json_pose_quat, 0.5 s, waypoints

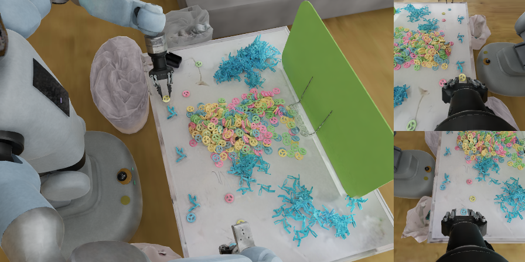R 472 -393 50, -1 30 -96, 100 1 0, 45. L 377 190 33, 0 -47 -88, -100 -1 0, 27. Camera 344 -481 1005, 11 45 -89, 97 -23 0
{"right": {"position": [0.472, -0.393, 0.050], "rotation": [0.107, -0.695, -0.703, -0.104], "gripper": 0.045}, "left": {"position": [0.377, 0.190, 0.033], "rotation": [0.170, 0.689, -0.684, 0.170], "gripper": 0.027}}

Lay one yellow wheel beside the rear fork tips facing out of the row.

{"right": {"position": [0.479, -0.401, 0.039], "rotation": [0.108, -0.695, -0.703, -0.103], "gripper": 0.046}, "left": {"position": [0.378, 0.188, 0.022], "rotation": [0.170, 0.689, -0.684, 0.171], "gripper": 0.016}}
